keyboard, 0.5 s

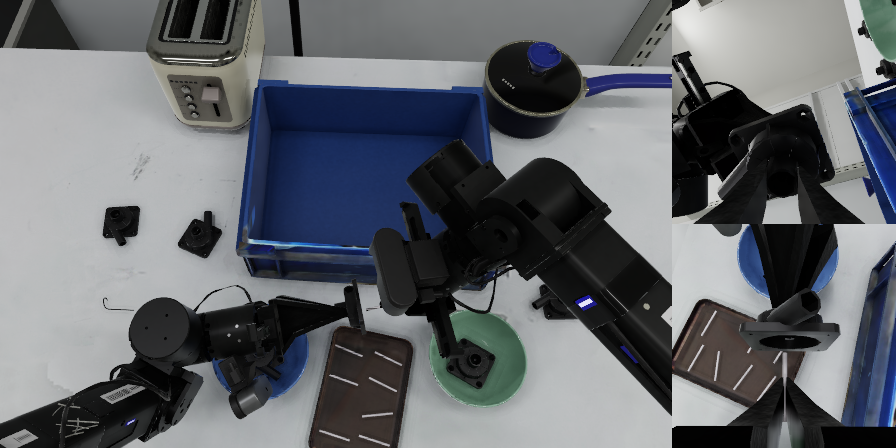R 61 590 192, -48 87 -10, -18 1 98, 2. L -5 599 183, 98 -9 16, 2 93 38, 17. Camera 776, 0 90 44, 100 0 0

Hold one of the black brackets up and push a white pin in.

R> a2 r2 w1 x2 L> f1 x17
